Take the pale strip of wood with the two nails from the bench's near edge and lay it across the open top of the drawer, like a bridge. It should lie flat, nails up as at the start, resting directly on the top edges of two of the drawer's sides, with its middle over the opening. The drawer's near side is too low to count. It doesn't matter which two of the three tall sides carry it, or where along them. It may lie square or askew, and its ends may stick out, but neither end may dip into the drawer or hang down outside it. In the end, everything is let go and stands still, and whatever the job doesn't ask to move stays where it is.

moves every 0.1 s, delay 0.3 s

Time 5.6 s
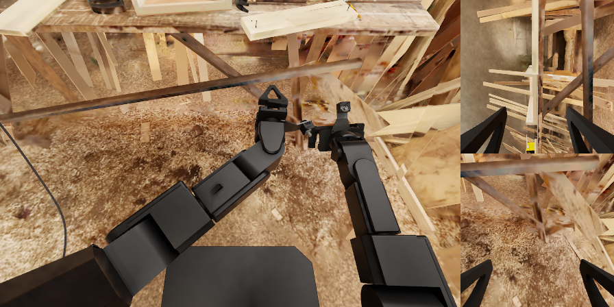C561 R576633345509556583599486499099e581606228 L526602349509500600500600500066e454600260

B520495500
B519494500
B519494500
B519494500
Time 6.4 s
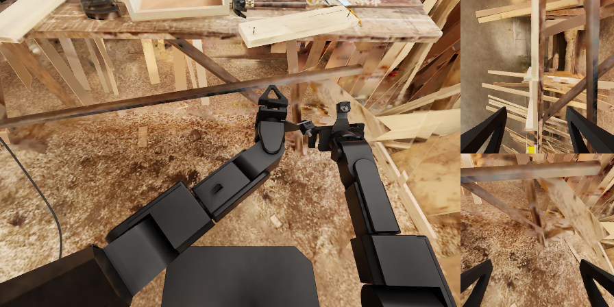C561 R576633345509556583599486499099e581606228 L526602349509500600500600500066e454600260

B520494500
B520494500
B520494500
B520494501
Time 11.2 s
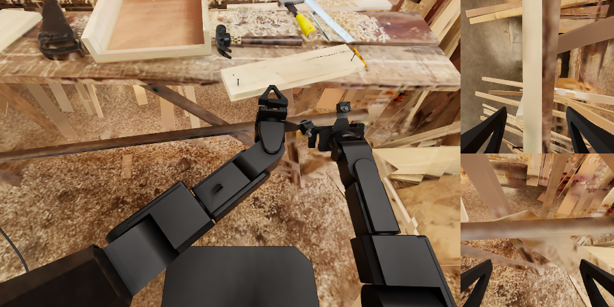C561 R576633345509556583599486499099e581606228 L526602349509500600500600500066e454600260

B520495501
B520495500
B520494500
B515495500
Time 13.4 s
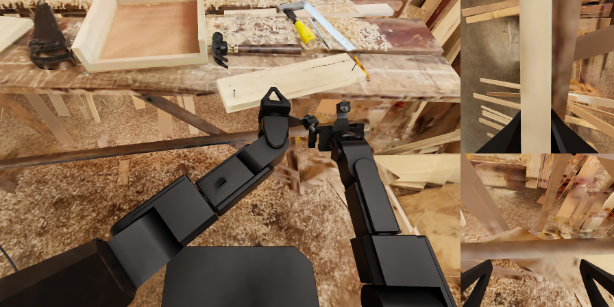C561 R576633345509556583599486499099e581606228 L527600351508501600500600499024e456599263

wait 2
L499493500
L498486501
L496476500
L493467500
L489460500502501497490e484493509
L485455501503501496490e482492511
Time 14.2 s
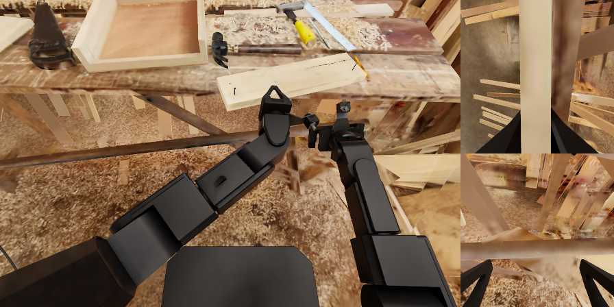C561 R576633345509556583599486499099e581606228 L528599351508502600498600498024e455598264

L472445504506502497490
L463442504506503495490
L445442508506502495490
L430443512506501495490
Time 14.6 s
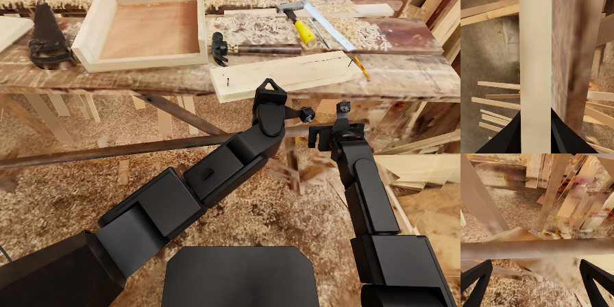C561 R576633345509556583599486499099e581606228 L522593351509507599495600494024e449596266

L426450514506501496490
L430457513506502496490
L437468513506502497490
L440475515506501497490
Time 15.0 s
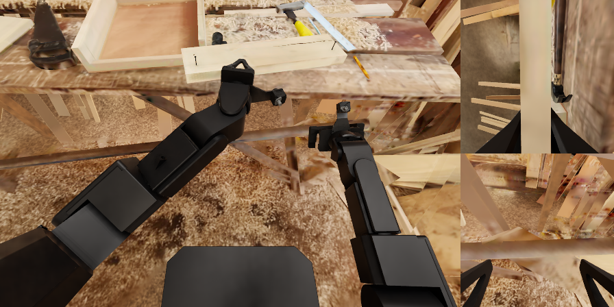C561 R576633345509556583599486499099e581606228 L502581355514507599496600494024e431592266

L438481519504501497490
L434486524503501498490
L427491529
L424490532503498500490
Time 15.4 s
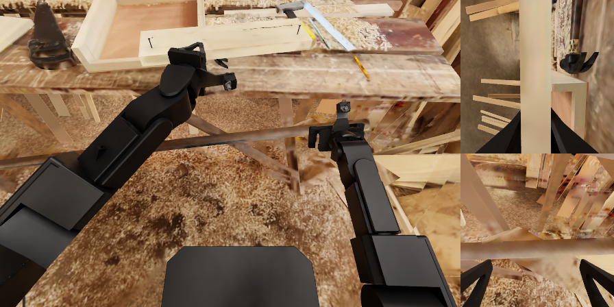C561 R576633345509556583599486499099e581606228 L482575359519504598498600496024e414585263

L428488532503499499490
L430488532503499499490
L433488531503499499490
L435489529502498500490
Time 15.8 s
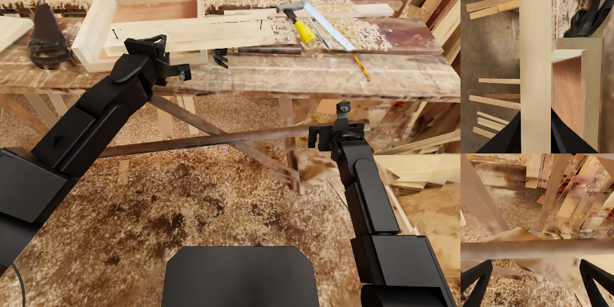C561 R576633345509556583599486499099e581606228 L456575369525503597499600497024e400577259

L441489526502497499490
L447487524503498499490
L458486519503498498490
L465486515503497499490
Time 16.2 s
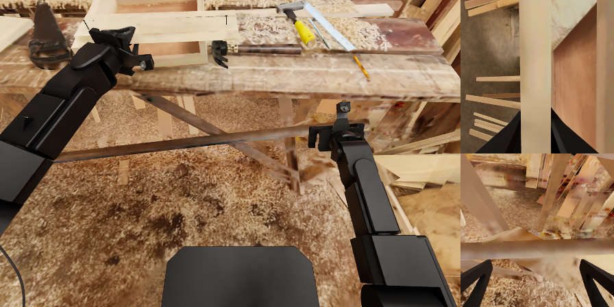C561 R576633345509556583599486499099e581606228 L435576379529504596498600496024e395570260

L477485508503498498490
L487484505503498499490
L493482502504499499490
L494481502504499499490
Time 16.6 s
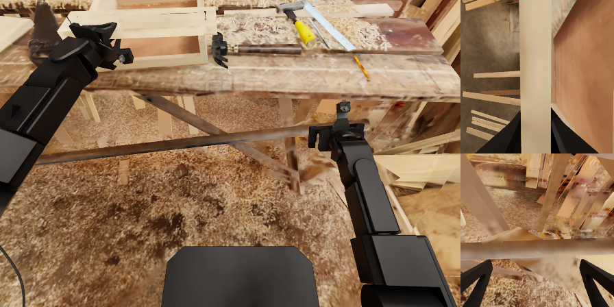C561 R576633345509556583599486499099e581606228 L423577385529504596499600496024e394567263

L494482502504499499490
L494481502504499499490
L495484502504499499490
L498489501
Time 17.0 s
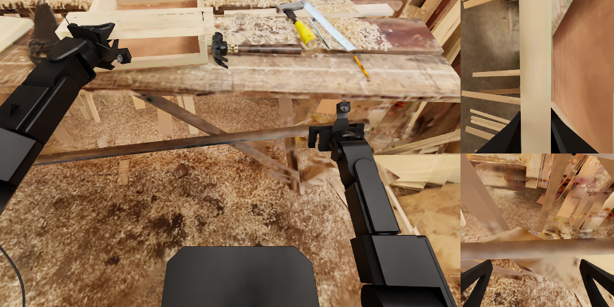C561 R576633345509556583599486499099e581606228 L422577385528505596499600496024e394567263

L501495500
L502499499
L502499499
L503505498
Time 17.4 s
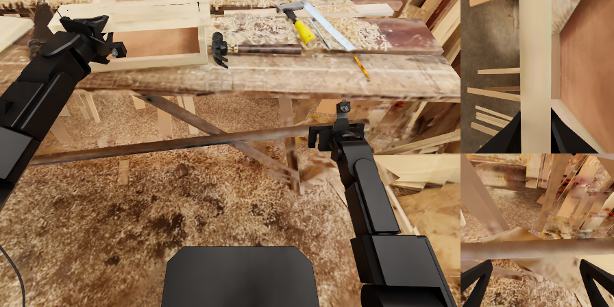C561 R576633345509556583599486499099e581606228 L420573386527501596499600499024e394566263

L503511497
L503513497
L501520497
L501522497
L501523497
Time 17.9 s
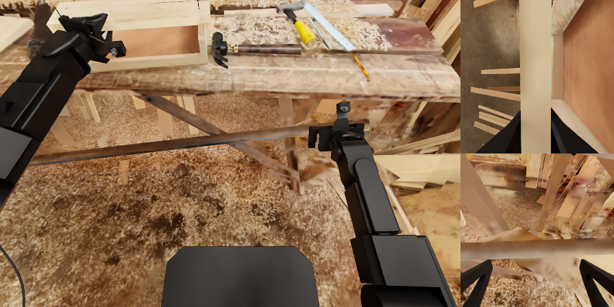C561 R576633345509556583599486499099e581606228 L420572385527499596500600501024e394566263

L501524497497499500490
L501523497497500500490
L501522498
L501523498
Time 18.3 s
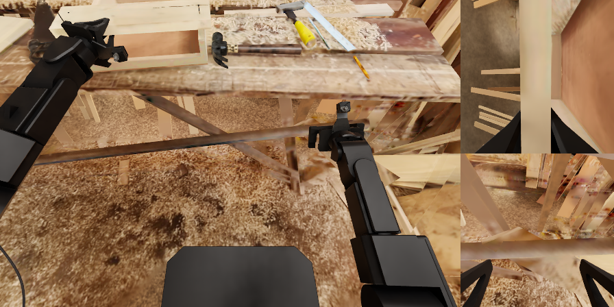C561 R576633345509556583599486499099e581606228 L420574385527498596499600502024e394567263

L501522498497499500490
L502520497497499500490
L502516498
L502513498
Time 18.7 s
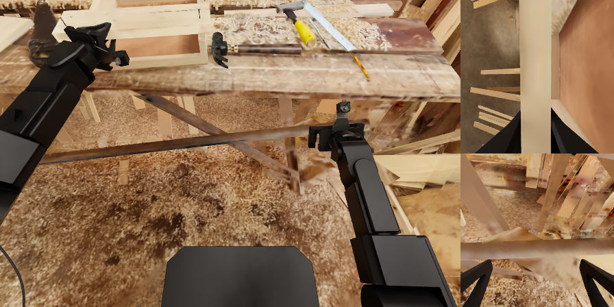C561 R576633345509556583599486499099e581606228 L420577384527498596500600502024e395568262

L502513499
L502513499
L502512499
L501509498
L501505499
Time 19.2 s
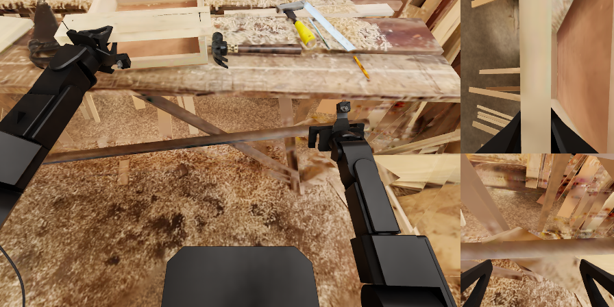C561 R576633345509556583599486499099e581606228 L420579384527499596500600501024e395569262

L501504499
L501504499
L500504499
L500503499
L500502500
L500502500499500500532
L500501500499500500532
L501501499499501500528
L500501500500500500509
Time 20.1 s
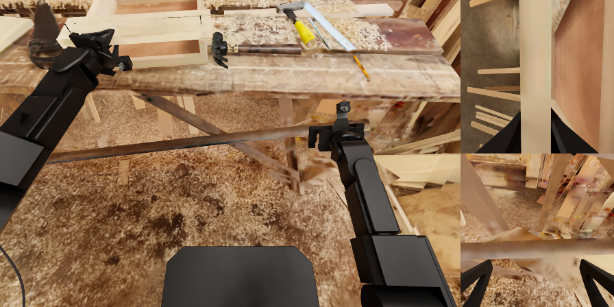C561 R576633345509556583599486499099e581606228 L420581384527500596500600500025e396570262

hold
hold
hold
L498501490
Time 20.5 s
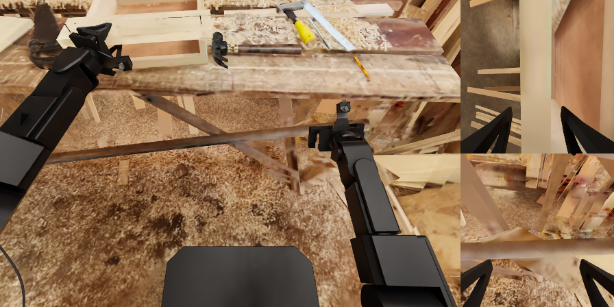C561 R576633345509556583599486499099e581606228 L420581384527500596500600500054e395570262

L495500481
L493500469
L487497464
L487492463
L490490465
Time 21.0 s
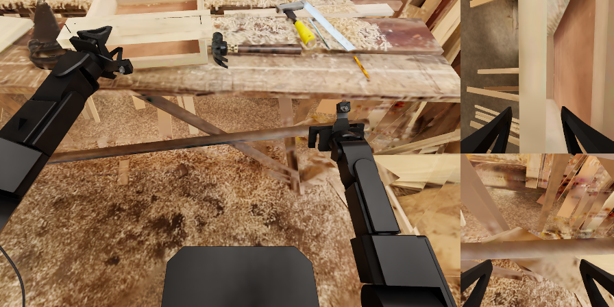C561 R576633345509556583599486499099e581606228 L420582380527500596500600500055e394570259

L493490471
L494492477
L497492488
L498492495
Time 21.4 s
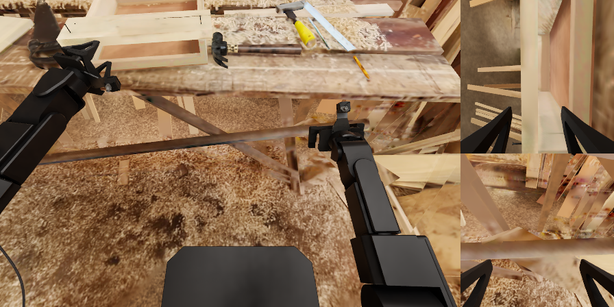C561 R576633345509556583599486499099e581606228 L416583367526501596500600499055e387569247

L499492499
L498492499
L498493499
L498493499
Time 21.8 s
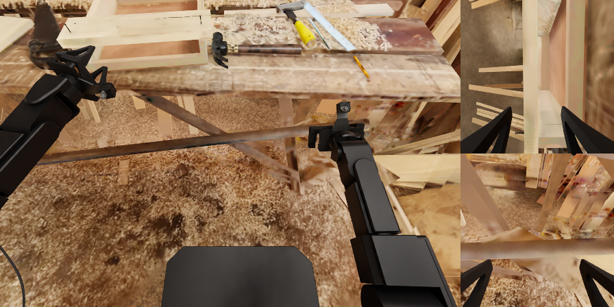C561 R576633345509556583599486499099e581606228 L415583363527501596500600499055e385568243

L498495499
L498498499
hold
hold
hold
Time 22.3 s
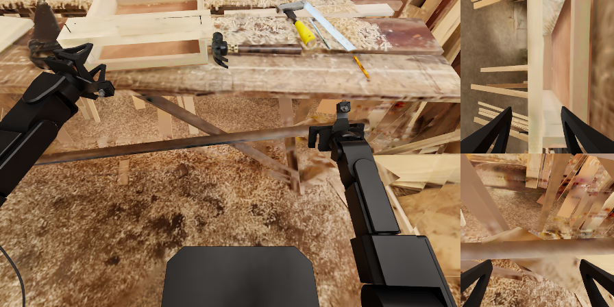C561 R576633345509556583599486499099e581606228 L415581363527500596500600500055e385568242

hold
hold
hold
hold
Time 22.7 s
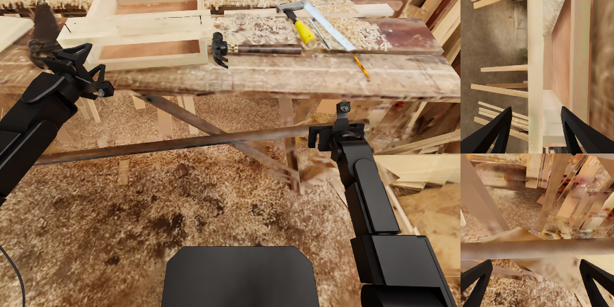C561 R576633345509556583599486499099e581606228 L415581363527500596500600500055e385568242

hold
hold
hold
hold
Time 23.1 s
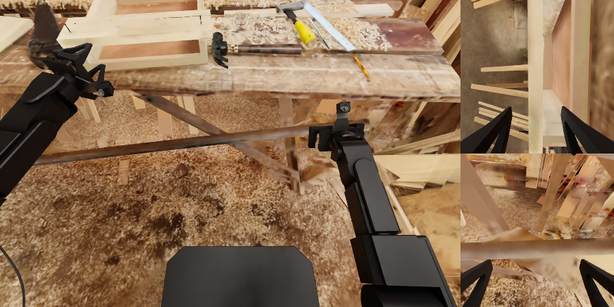C561 R576633345509556583599486499099e581606228 L415581363527500596500600500055e385568242

hold
hold
hold
hold
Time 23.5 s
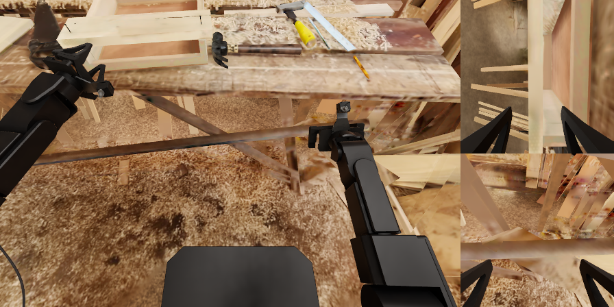C561 R576633345509556583599486499099e581606228 L415581363527500596500600500055e385568242

done
